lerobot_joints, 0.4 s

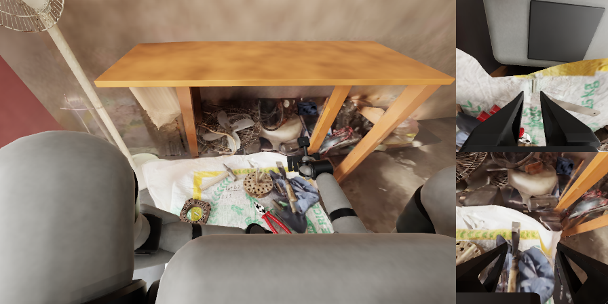R joints 5 14 1 -98 1 41 -1, 598 -277 151, 75 -11 -66, 1 -98 18, 89. L joints -17 18 -87 -89 -77 -2 -67, 227 -80 32, 0 -1 -100, -8 100 -1, 29. Torso joints 360. Base. Camera 62 60 761, 70 -1 -72, -1 -100 0
{"right_j1.pos": 4.8, "right_j2.pos": 13.6, "right_j3.pos": 0.6, "right_j4.pos": -97.5, "right_j5.pos": 0.6, "right_j6.pos": 40.9, "right_j7.pos": -0.7, "right_grip.pos": 99, "left_j1.pos": -17.2, "left_j2.pos": 17.7, "left_j3.pos": -86.8, "left_j4.pos": -88.6, "left_j5.pos": -77.4, "left_j6.pos": -1.6, "left_j7.pos": -67.1, "left_grip.pos": 32, "t1.pos": 360.0, "forward.pos": 0.0, "left.pos": 0.0, "turn_left.pos": 0.0}

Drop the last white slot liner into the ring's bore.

{"right_j1.pos": 4.8, "right_j2.pos": 13.6, "right_j3.pos": 0.6, "right_j4.pos": -97.5, "right_j5.pos": 0.6, "right_j6.pos": 40.9, "right_j7.pos": -0.7, "right_grip.pos": 99, "left_j1.pos": -15.5, "left_j2.pos": 15.9, "left_j3.pos": -86.0, "left_j4.pos": -84.3, "left_j5.pos": -78.3, "left_j6.pos": -2.1, "left_j7.pos": -65.2, "left_grip.pos": 34, "t1.pos": 360.0, "forward.pos": 0.0, "left.pos": 0.0, "turn_left.pos": 0.0}
